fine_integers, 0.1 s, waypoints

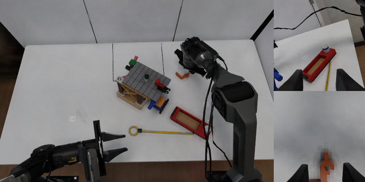R 485 -234 58, 18 -19 -96, -76 -65 -1, 36. L 123 58 225, 19 -97 -18, -92 -11 -37, 34. Camera 1 4 861, 43 1 -90, -3 -100 -2
48534,-23439,5798,27366,-12693,3717,3555,12345,5777,22461,12913,-15788,14891,3425

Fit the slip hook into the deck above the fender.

48469,-23678,4445,27360,-12694,3526,3606,12358,5871,22412,12895,-15788,14825,3544
